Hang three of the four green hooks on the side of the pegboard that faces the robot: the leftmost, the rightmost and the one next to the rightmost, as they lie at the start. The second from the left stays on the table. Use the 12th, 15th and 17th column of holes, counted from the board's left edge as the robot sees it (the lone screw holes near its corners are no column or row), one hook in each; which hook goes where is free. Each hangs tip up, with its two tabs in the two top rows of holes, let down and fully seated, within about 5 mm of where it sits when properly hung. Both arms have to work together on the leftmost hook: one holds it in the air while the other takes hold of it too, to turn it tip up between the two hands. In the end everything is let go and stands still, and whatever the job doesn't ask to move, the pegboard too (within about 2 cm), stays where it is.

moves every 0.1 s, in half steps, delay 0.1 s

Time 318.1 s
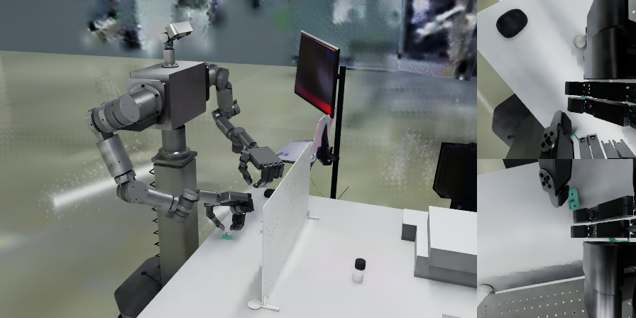C521 R494740689504591458401499488034e406670630 L523713743474596510592528471018e481660850

hold
Le489504497
Le483506494
L494500497
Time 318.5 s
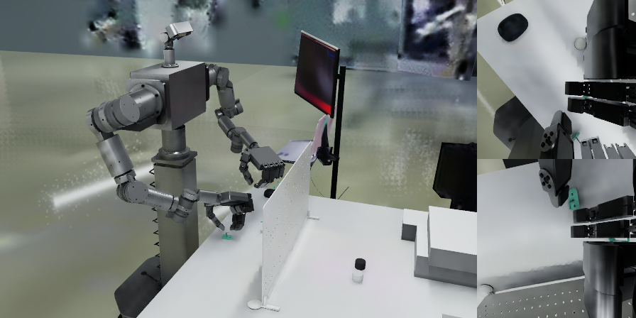C521 R494740689504591458401499488034e406670630 L524714743474596511591528471018e484659850

hold
hold
hold
hold
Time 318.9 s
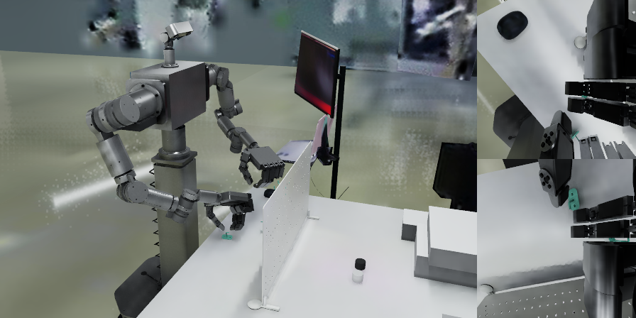C521 R494740689504591458401499488034e406670630 L524714743473596511591529471018e483659850

hold
hold
hold
R500510497
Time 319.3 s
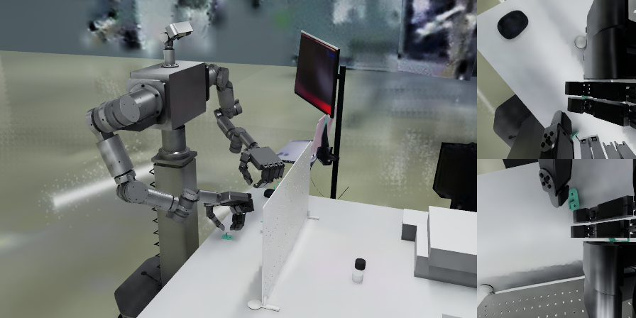C521 R494740689504591458401499488034e406670631 L523714743473596511591529471018e483659850

R502522493
R500518494
R498516504
R500522508
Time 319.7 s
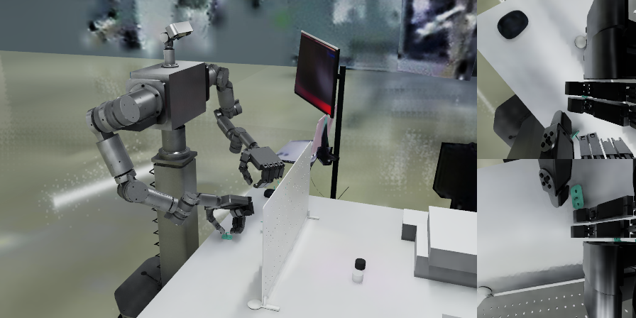C521 R494743687505590457401500488035e406670633 L523714743473596511591529471018e483659850

R498522510
R498510507
R501504510
R502502514
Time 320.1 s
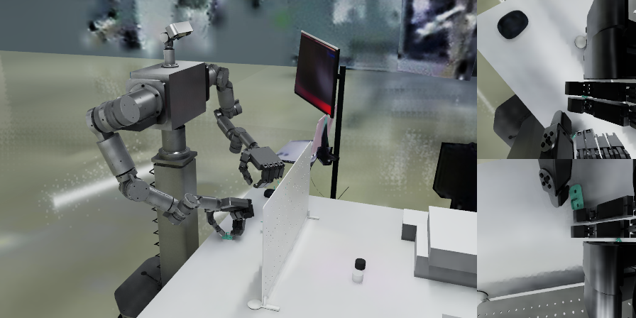C521 R494747689505591458401499488035e407669637 L523714743473596511591529471018e483659850

R504502516
R504502516
R504500513
R504498510
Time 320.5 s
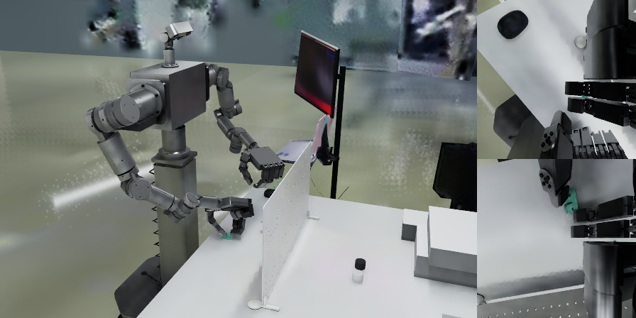C521 R494747693504591458401499488035e408669640 L523714743473596511591529471018e483659850

R504500510
R504500510
R503500509
R503498509
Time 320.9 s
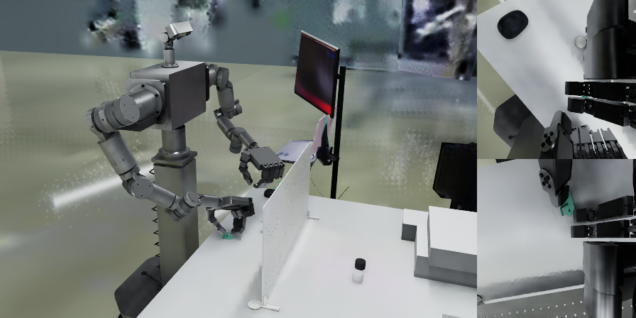C521 R495747694504591458401499488035e409668642 L523714743473596511591529471018e483659850

R501498507
R503500506
R503500506
R503500506
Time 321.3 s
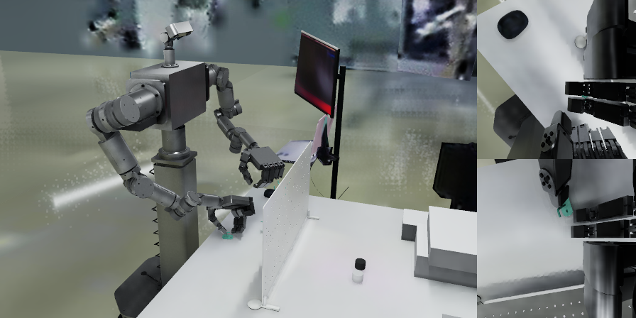C521 R495747696504591458401499488035e410668643 L523714743473596511591529471018e483659850

R501500504
R501500504
R501500504
R501500504
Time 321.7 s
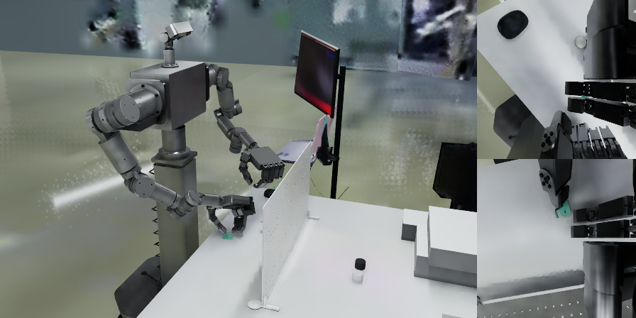C521 R496747697504591458401499488035e410667644 L523714743473596511591529471018e483659850

R501498504
R501498504
R501500504
R503500506
